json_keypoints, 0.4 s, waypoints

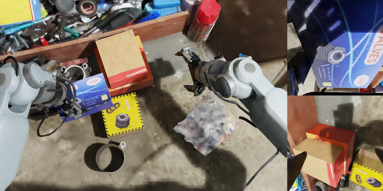R 493 -103 195, 36 39 -85, -86 -22 -47, 101. L 423 188 240, 9 -36 -93, 97 25 0, 85. Camera 146 39 1333, 24 -2 -97, -9 -100 0
{"right": {"points": [449.3, -149.7, 296.0, 544.9, -89.6, 223.0, 441.2, -116.1, 166.1]}, "left": {"points": [412.0, 232.1, 350.9, 473.3, 201.3, 239.4, 371.9, 175.5, 239.9]}}

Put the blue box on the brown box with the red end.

{"right": {"points": [449.3, -149.8, 295.9, 545.1, -89.8, 222.9, 441.2, -116.2, 165.9]}, "left": {"points": [520.6, 143.3, 350.9, 562.9, 107.2, 239.7, 499.2, 92.2, 239.5]}}
